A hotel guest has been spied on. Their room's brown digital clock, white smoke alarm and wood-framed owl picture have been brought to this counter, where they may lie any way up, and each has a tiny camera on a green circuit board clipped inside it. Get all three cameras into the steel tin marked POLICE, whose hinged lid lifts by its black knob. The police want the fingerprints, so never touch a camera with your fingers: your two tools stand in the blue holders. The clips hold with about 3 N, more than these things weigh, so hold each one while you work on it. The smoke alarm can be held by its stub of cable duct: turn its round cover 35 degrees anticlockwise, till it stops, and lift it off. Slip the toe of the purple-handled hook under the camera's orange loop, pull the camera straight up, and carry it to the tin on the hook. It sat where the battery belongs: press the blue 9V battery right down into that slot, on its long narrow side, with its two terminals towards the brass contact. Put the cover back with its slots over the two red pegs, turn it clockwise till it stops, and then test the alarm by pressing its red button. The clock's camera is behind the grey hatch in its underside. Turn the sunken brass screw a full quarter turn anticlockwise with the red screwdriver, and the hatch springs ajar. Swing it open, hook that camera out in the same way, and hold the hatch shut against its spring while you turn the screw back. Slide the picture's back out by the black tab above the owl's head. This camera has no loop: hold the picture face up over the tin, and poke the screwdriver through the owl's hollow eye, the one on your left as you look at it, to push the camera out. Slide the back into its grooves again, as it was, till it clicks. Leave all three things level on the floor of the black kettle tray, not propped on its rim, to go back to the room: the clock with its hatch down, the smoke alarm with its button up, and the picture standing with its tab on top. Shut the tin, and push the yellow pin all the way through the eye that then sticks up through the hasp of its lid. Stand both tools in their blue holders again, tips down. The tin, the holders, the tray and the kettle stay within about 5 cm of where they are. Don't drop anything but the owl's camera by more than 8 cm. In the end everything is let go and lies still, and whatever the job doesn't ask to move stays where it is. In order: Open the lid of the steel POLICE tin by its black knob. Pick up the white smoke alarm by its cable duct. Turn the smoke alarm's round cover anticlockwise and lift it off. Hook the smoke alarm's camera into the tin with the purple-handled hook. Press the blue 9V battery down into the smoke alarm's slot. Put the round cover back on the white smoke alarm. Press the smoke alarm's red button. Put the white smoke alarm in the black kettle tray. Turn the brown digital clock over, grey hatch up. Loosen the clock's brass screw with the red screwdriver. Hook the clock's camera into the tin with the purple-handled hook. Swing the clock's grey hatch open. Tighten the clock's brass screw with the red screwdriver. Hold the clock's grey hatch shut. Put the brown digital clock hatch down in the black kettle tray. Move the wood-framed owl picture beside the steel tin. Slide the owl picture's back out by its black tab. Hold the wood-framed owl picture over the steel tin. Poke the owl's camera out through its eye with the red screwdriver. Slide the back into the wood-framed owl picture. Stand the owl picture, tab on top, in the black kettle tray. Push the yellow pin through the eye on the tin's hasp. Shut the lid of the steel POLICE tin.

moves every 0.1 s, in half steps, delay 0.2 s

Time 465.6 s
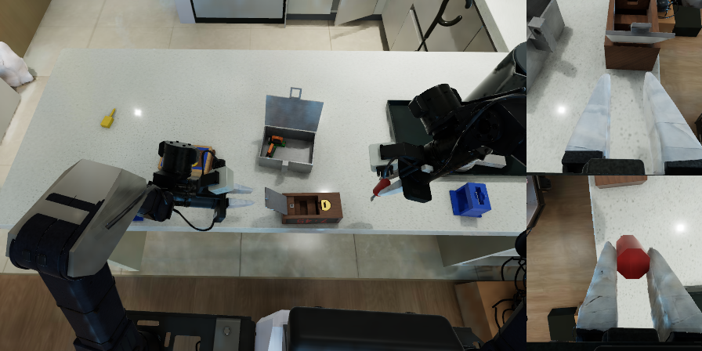C565 R558641310466594501508501600020 L497656311592538503503501400020

R472488498
R470488496502496502490
R476490497502494500490
R482488499
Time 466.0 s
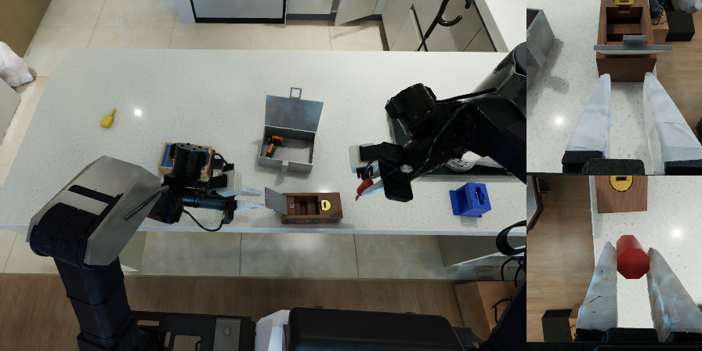C565 R550641310465594501503501600020 L500657310594535500499501400020

R484488499
R488488499504498502490
R490488499
R490488499
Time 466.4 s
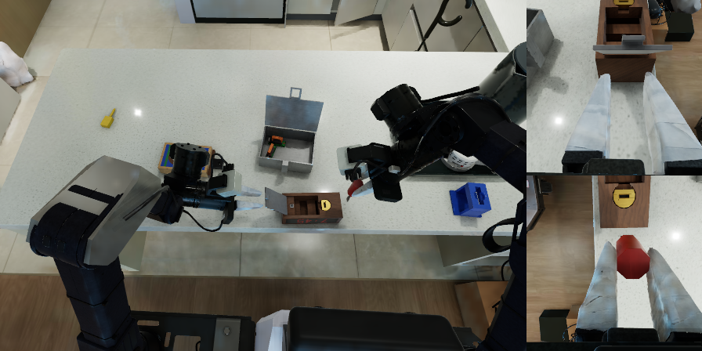C565 R546641309466594500501501600020 L500657310594535500499501400020

R490488499
R496488500
R500488502
R502488502
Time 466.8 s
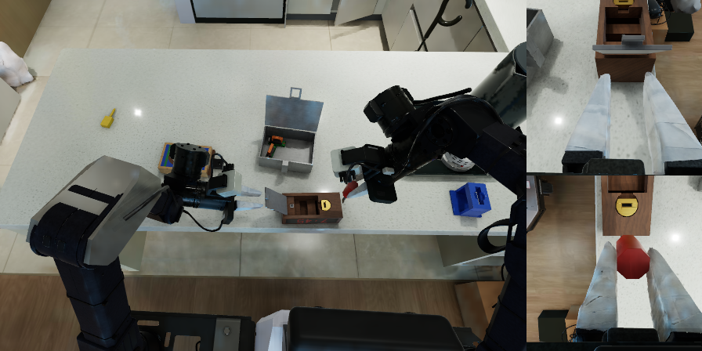C565 R544641309466594499500501600020 L500657310594535500499501400020

R504488502
R504488502
R504488502
R504490502
R504492502
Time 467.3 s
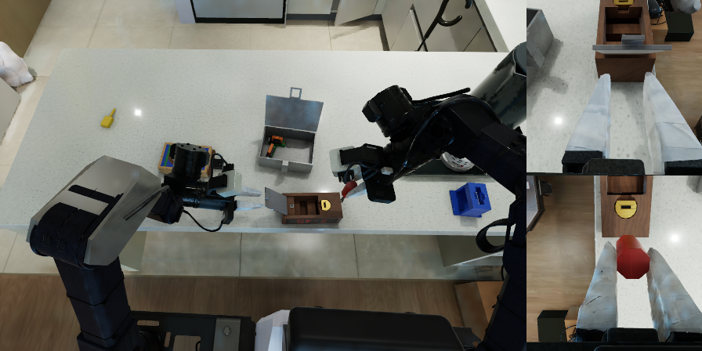C565 R543641309466594500500500600020 L500657310594535500499501400020

R502494500
hold
hold
hold
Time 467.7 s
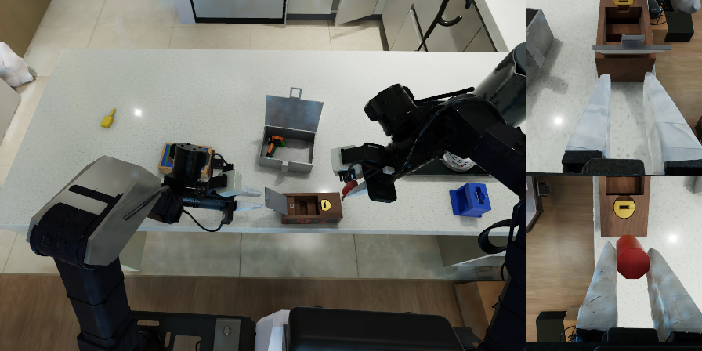C565 R544640309465594501500499600020 L500657310594535500499501400020

hold
L520490499
L542480497500498500500
L560472494
L564466496
L568478498
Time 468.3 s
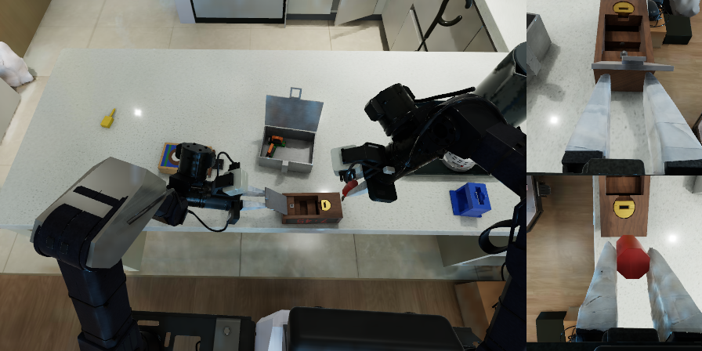C565 R544640309465594501500499600020 L506655309594535500501498400020

L570492500
L562516496
L548532497
L534532498
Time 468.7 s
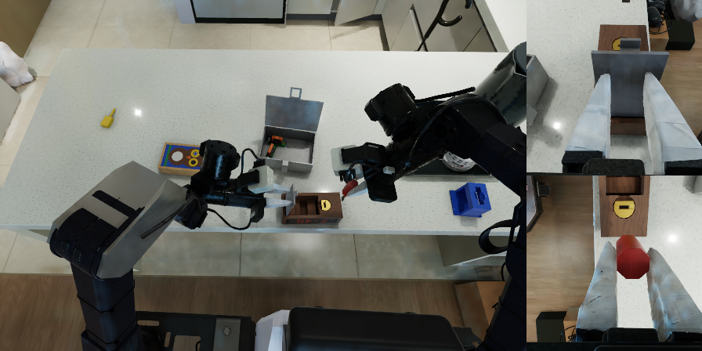C565 R544640309465594501500499600020 L518653309594534500500501400020

L522530499
L512526499
L508526500
L506522500
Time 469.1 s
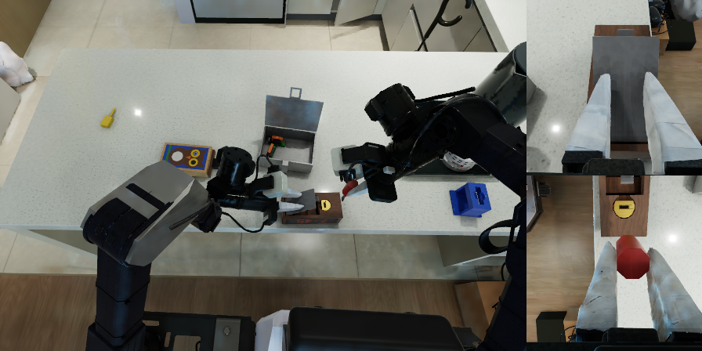C565 R544640309465594501500499600020 L522658309594534500499501400020

L504518498
L502518498
L500518498
L500520498
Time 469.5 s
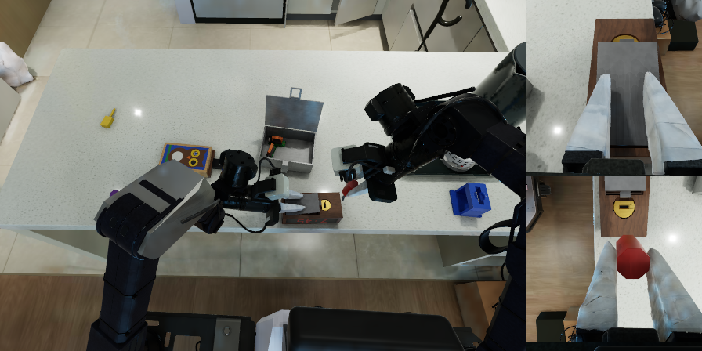C565 R544640309465594501500499600020 L523661310594534500499502400020

L500518500
L498514500
L498508500
L498508498
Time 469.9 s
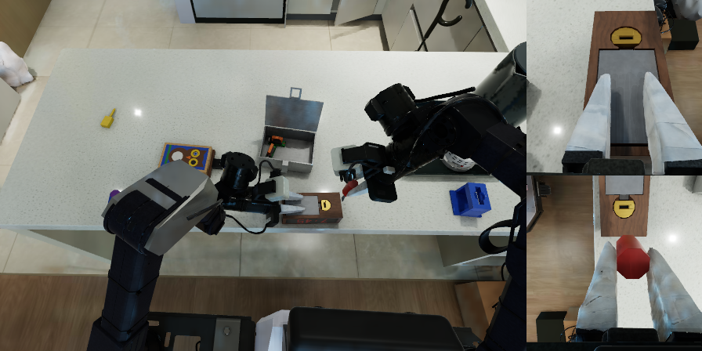C565 R544640309465594501500499600020 L523663310594533500499502400020

L500508498
L498508498
L498508498
L498508498
L498508498
L498508498
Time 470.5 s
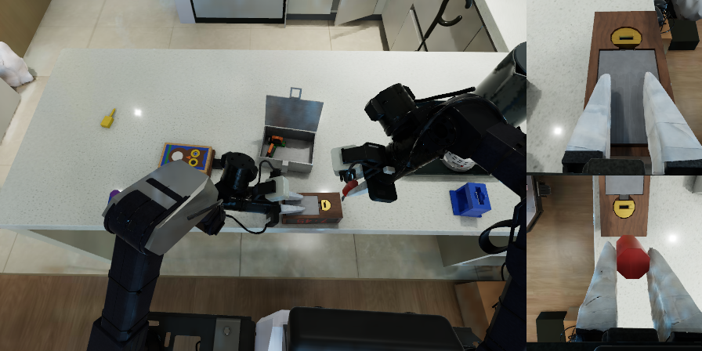C565 R544640309465594501500499600020 L523663310594533500499502400020

L498508498
L498506498
L500506498
L500506498
L498506500
L498506500
L500506500
L500506498
L500506500
R482506501 L498506500
R466512500500498500490 L498506500
R458514499 L500506500
R462514498 L500506498
R476516501 L500506498
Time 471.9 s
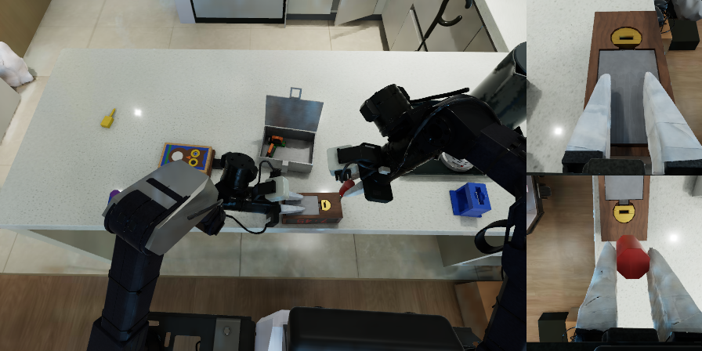C565 R541641309466594501501500600020 L523663310594533500499502400020

R486518501 L498506500
R492520500 L498506500
R494520496 L500506500
R492518497 L500506498
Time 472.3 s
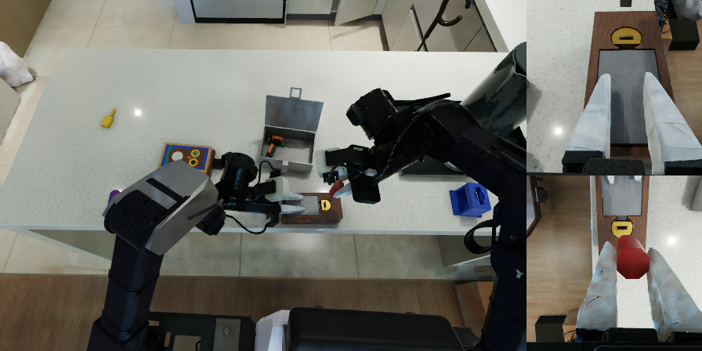C565 R538644310465594501500499600020 L523663310594533500499502400020

R492518497 L500506498
R492512497 L498506500
R494508498 L498506500
R494502498 L500506498
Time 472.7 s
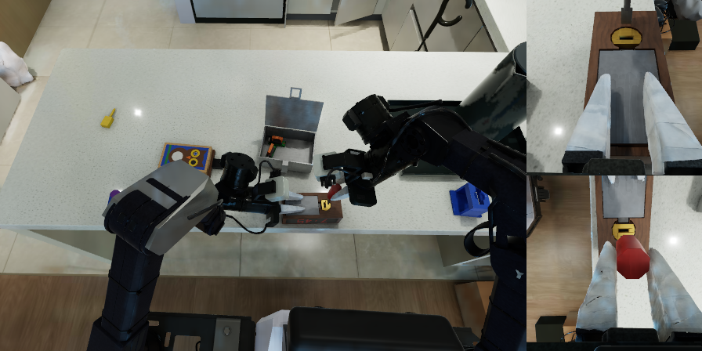C565 R537647310465594501500499600020 L523663310594533500499502400020

R494502498 L500506498
R494502498 L498506500
R494502498 L498506500
R496500498 L498506500
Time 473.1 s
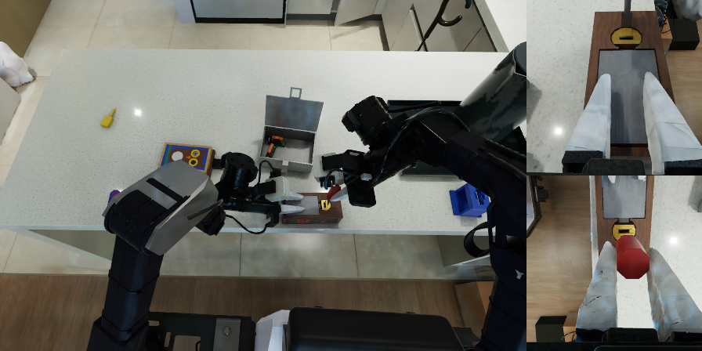C565 R537647310465594501500499600020 L523663310594533500499502400020

L500506498
L500506498
L500506500
L498506500
L498506500
L500506500
L500506498
R500504502 L500506498
R498506502500502502490 L498506500
R500506502 L498506500
